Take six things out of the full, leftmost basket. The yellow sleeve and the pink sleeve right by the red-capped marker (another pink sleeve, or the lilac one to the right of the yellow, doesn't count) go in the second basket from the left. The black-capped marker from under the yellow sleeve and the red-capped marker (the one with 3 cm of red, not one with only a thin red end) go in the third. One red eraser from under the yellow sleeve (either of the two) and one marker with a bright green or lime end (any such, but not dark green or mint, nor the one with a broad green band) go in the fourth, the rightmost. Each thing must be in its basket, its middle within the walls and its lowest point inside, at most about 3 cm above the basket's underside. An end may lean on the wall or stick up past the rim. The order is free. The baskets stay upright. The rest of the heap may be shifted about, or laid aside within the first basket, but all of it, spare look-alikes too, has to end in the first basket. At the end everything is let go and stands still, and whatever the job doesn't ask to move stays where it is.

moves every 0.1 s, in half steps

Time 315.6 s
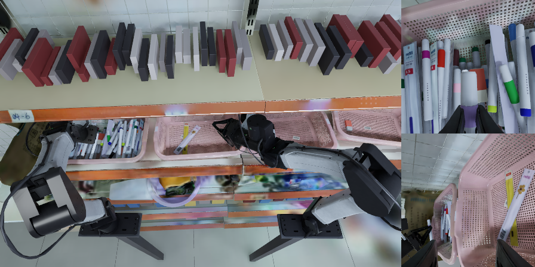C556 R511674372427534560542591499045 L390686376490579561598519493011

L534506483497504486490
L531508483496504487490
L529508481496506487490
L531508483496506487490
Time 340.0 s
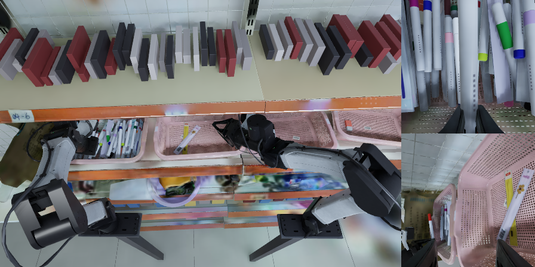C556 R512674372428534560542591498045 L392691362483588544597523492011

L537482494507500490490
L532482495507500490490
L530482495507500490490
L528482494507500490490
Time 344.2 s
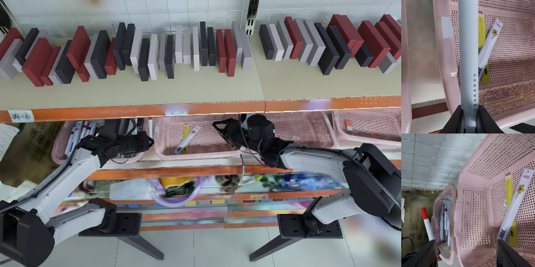C556 R512674372428534560542591498045 L454682361544575550588453493011

L589500509488502463490
L592496512487506462490
L584494512487506465490
L588488513488508463490
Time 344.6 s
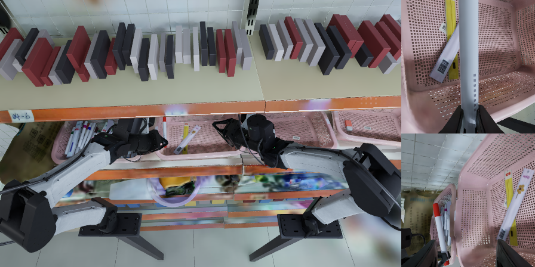C556 R512674372428534560542591498045 L467684361556572542580440496011

L595478514490510462490
L589476514492510465490
L591478513491510463490
L594476513491510461490
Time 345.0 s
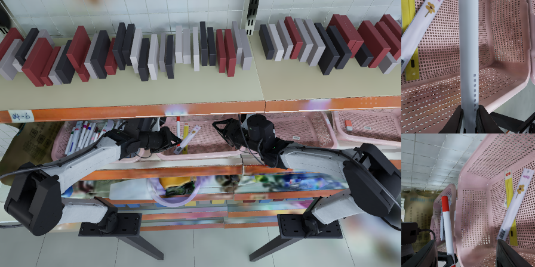C556 R512674372428534560542591498045 L480683362568565533569428497011

L586478512491510463490
L586476512491510463490
L581474512492508465490
L575474512495508468490
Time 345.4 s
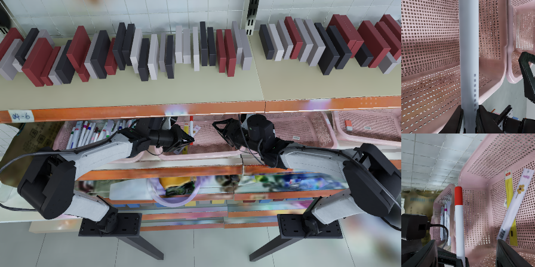C556 R512674372428534560542591498045 L491683363579556526558419500011

L564476509495508470490
L545478508498506479490
L540478508500504480490
L535482507500504483490
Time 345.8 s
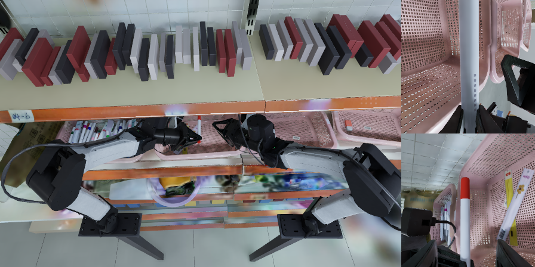C556 R512674372428534560542591498045 L498681364584549522550414502011

L534488505498504484490
L530490504500504486490
L528490502501504487490
L528488502501504487490
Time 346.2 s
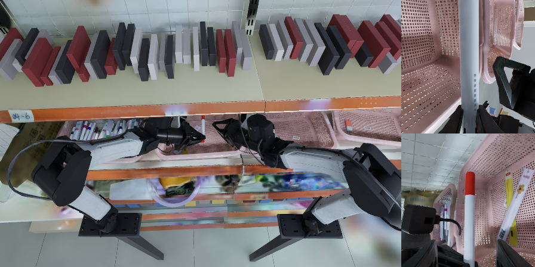C556 R512674372428534560542591498045 L501681364586546521547412503011

L530490504500504489490
L523490503501504490490
L517492503501502493490
L510492501503502494490
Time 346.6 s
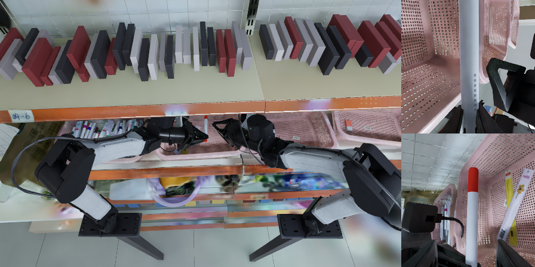C556 R512674372428534560542591498045 L503680365588544519544410503011

L510496501
L509496503
L507496501
L507498501
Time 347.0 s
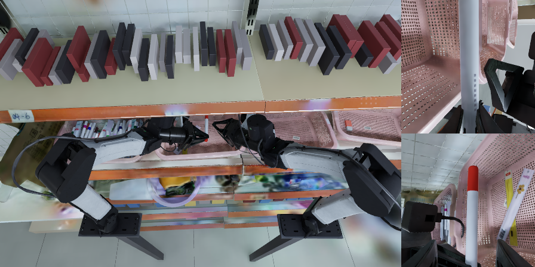C556 R512674372428534560542591498045 L504680365588542519543410503011

L506498500
hold
hold
hold
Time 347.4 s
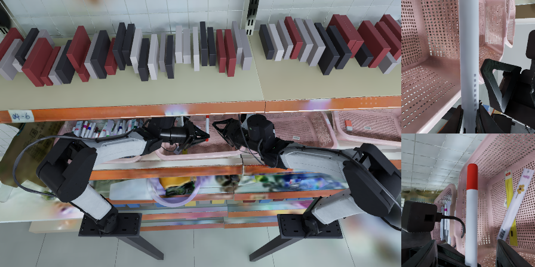C556 R512674372428534560542591498045 L505680365589541519542409502011

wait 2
R490508519497502500500
R481516534
R478516534
R474512536
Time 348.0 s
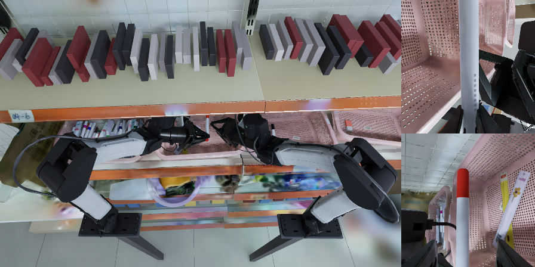C556 R510677375429537559544590496045 L505680365589541519542409502011

R475504531500502503500
R471500533
R475500529
R479502524
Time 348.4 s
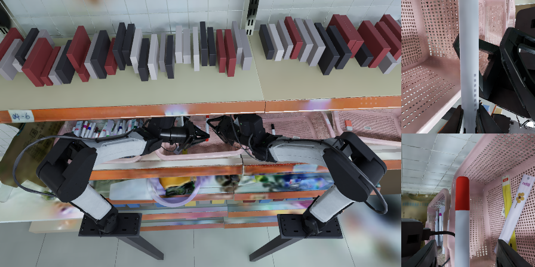C556 R507679378429537559544590496045 L505680365589541519542409502011

R480500520
R480500520
R479500519
R480502520
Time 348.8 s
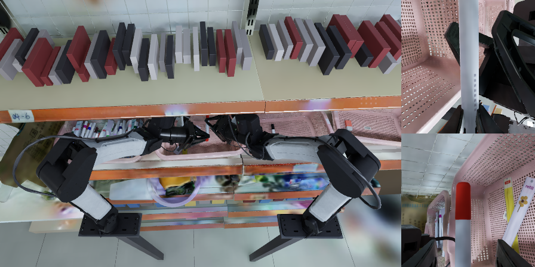C556 R505679380429537559543590496045 L505680365589541519542409502011

R482502519
R487500516
R490498513
R493496510
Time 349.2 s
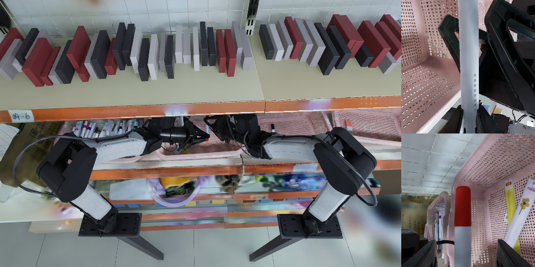C556 R504680381429537559543590496045 L505680365589541519542409502011

R493498510
R493498510
R493498510
R496498507500502503460
R497498506499500501460
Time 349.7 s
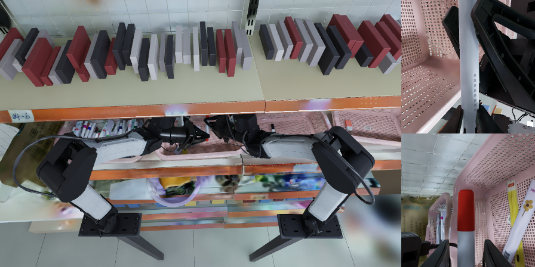C556 R503680382428536560542591496019 L505680365589541519542409502011

R500500503499500501474
R499498501500500500490
R497498500500500500490
R499498501500500500490
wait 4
L499500499500500500522
L499500499500500500522
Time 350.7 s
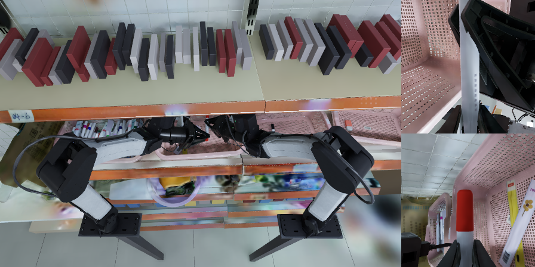C556 R503679383428536560542591496011 L504680365589542519542409502023

L499500499500502500517
R503506497
R504508496
R504508496
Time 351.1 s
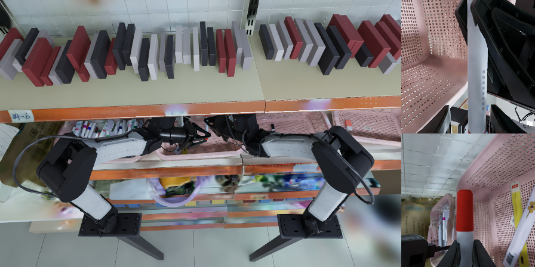C556 R502679383428535560541591496011 L504680364589542519542409502032

R504508496 L473488496
R504508496 L445476491
R503508497 L449476489
R503508497 L433480488506496508500
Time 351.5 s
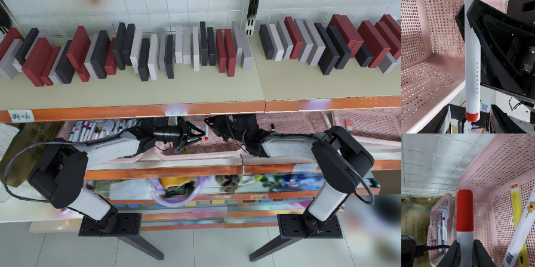C556 R502679383428536560542591496011 L499676364589541520542409502032

R503506497 L426496484507494518500
R503506497 L421508481507492524500
R525504500498500490490 L414516486510488530500
R547502501500500480490 L411526488512486534500
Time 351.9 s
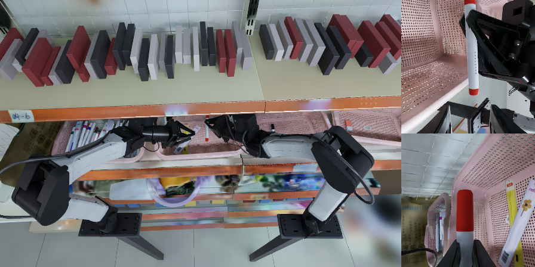C556 R504681383429538560544590495011 L489674362585547525549413498032

R572502498500498469490 L411536491510484538500
R588496496501496462490 L409536493512484539500
R572498489500494466490 L428532494509488534500
R572510484497492460490 L428532494510486532487
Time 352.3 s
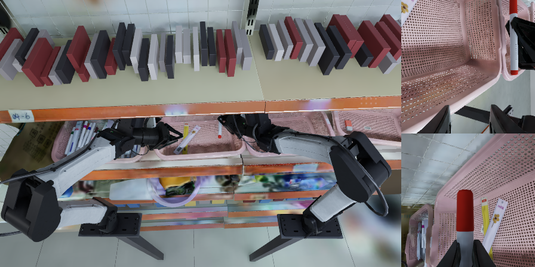C556 R515679385437545563554584494011 L479675362576556532560420496032

R576518482495492456490 L425532494510486532487
R568514482495492462490 L432528495509486528493
R573504488497492460490 L428524497510486530500
R579502491498492459490 L425526497510486532500
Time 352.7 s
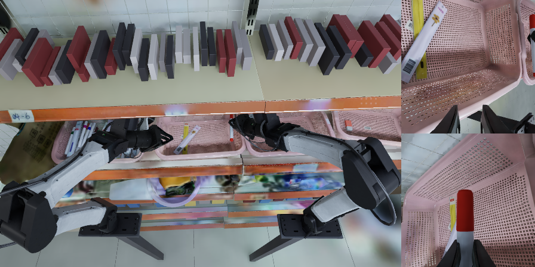C556 R528683383447560560571570492011 L469677361566563540570429495019

R569498492500492463490 L431526497507486530500
R572494495502494463490 L426526495509488531500
R578494498504494462490 L422528494509488534500
R568492499504494465490 L428526494506488531500
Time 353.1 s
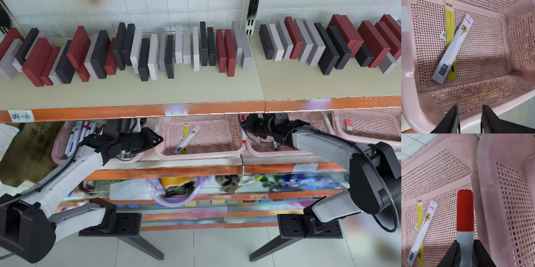C556 R540686383458569559582557492011 L460679361556569547579438496019

R572492503505496463490 L426526492506490534500
R578494506508496460490 L422528494505492535500
R569492506507496465490 L426526495503492531500
R575494506508496463490 L422526494502494533500
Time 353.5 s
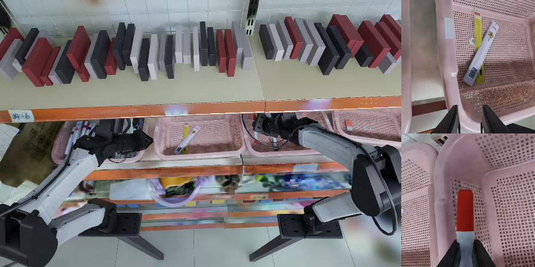C556 R550687384469574560590544493011 L451681361546573550585448497019

R579498505508496460490 L421528492500496537500
R569498503507494465490 L429524490499496533500
R578504500507496462490 L428522491499498535500
R583512498505496458490 L424520492498500537500
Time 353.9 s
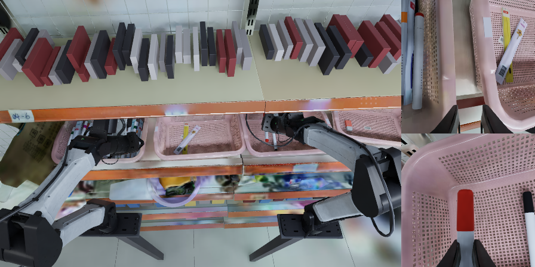C556 R561688387481575563596529494011 L442684361536579551592460498019

R575512498504496462490 L429516495499500533500
R574518502502496463490 L428514497498502534500
R574524508502496466490 L429512498496502535500
R565526508501496470490 L435510501495502531500
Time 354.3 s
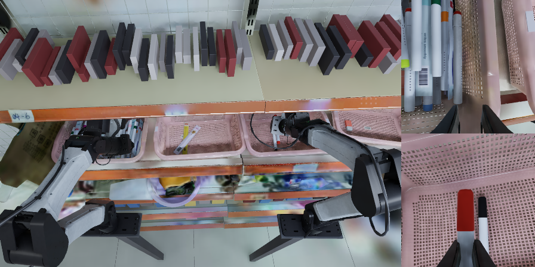C556 R575692387496577564599510494011 L431687360523584549597475499019

R557544513495496476490 L428510502495502534500
R545560519493494482490 L421514504492502537500
R528550514493494487490 L436510502495502531500
R521554512493494493490 L442512502492504528500
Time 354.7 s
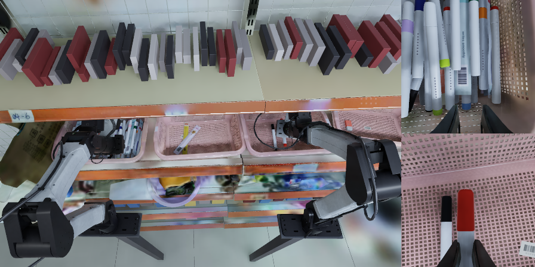C556 R583701389503580560600501494011 L422690361512588545599488498019

R516550518494494497490 L442516505489504528500
R516560521492496500490 L451524511485502524500
R514568517487496502490 L462530513482500519500
R506542511493494502490 L475518509487500513500
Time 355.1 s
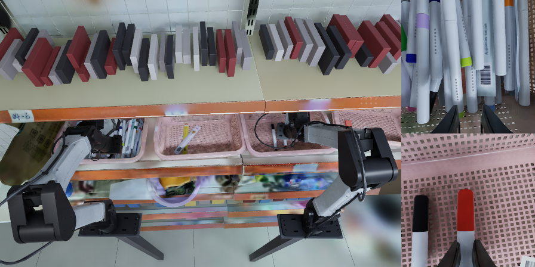C556 R586711391505583555600499494011 L417695362505593537600496496019

R496516510497494503490 L479504507494498509500
R492496509503494503524 L483492506502498507500
R493496507500496503524 L484490504503496506500
R493496504500496503519 L486492503501496504500
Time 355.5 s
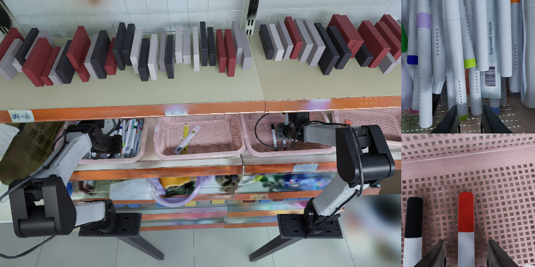C556 R587712392504583556600499494032 L416696363505593535600497496019

R493498502 L486492503501496504500
R494498503 L490492502
R494498503 L494496500
R497498503
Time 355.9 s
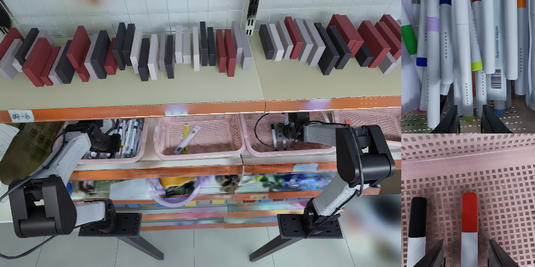C556 R586712392503583556600500496033 L415695363502593536600499497019

hold
R501478490
R500456477
R500434472506500500500
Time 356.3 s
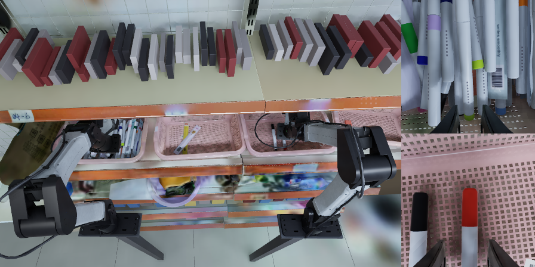C556 R586712391502584554600500496033 L415695363502593536600499497019

R500416477513500498500
R501424479514500500500
R500446477508500500500
R501470479
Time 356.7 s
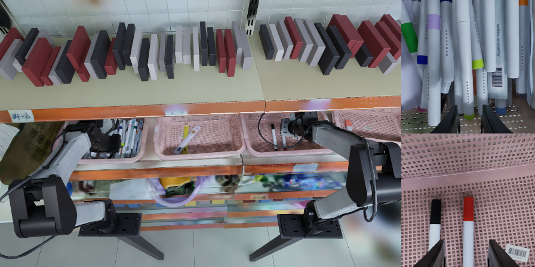C556 R586698389502579561600501496033 L415695363502593536600499497019

R500478480503500497500
R500478483504500499500
R498474484507500498500
R498474484507500498500
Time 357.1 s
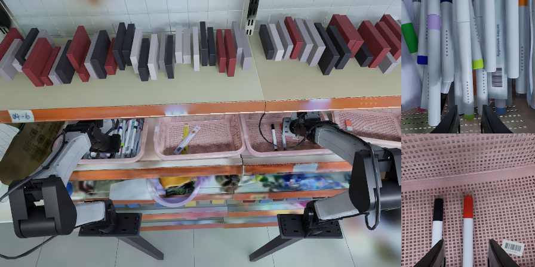C556 R586695388502578563600501496033 L415695363502593536600499497019

R498478484506502497500
R500484483506502497500
R500484483
R503488486
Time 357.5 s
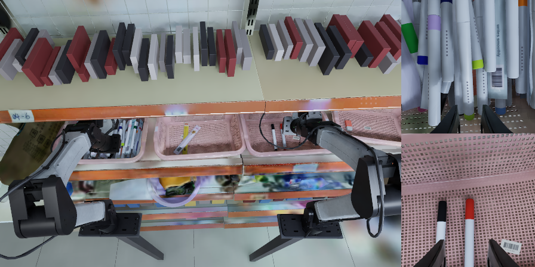C556 R586692387502576565600501497033 L415695363502593536600499497019

R503494486
R503500489
R503500489
R501498490
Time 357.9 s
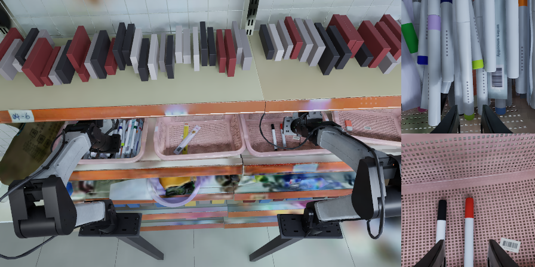C556 R586691387502576564600501496033 L415695363502593536600499497019

R501498490
R503498491
R503502494
R501502496
